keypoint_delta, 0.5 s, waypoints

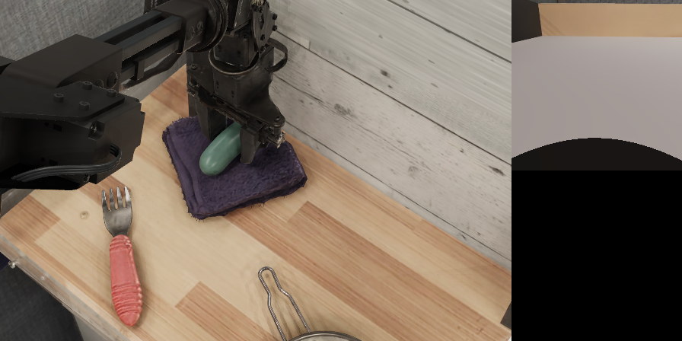R -19 563 461, -1 100 0, 78 1 -63, 33. Camera 596, 0 80 60, 100 0 0

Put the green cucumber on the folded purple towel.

R501444501485499512515500488
